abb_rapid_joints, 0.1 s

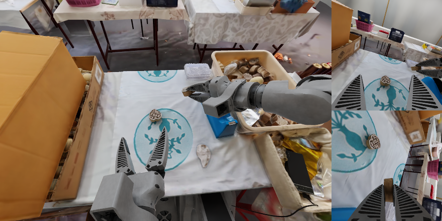R joints 20 -37 -113 -128 11 -51 10, 561 90 135, 59 46 -66, 53 39 75, 22. L joints 140 -17 -10 -166 -17 30 -11, 360 264 182, 94 0 -35, 12 -95 30, 119. Camera 232 218 542, 51 -5 -86, -3 -100 4
T_ROB_R: MoveAbsJ [20.4,-37.4,-113.3,-128.1,11.5,-51.2,10.1], vmax, fine, tool0;
T_ROB_R: g_MoveTo 22.1;
T_ROB_L: MoveAbsJ [140.1,-16.7,-10.0,-166.2,-17.0,29.9,-10.8], vmax, fine, tool0;
T_ROB_L: g_MoveTo 118.7;

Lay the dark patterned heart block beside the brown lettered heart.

T_ROB_R: MoveAbsJ [15.3,-34.3,-114.6,-129.3,8.8,-55.4,3.8], vmax, fine, tool0;
T_ROB_R: g_MoveTo 0.0;
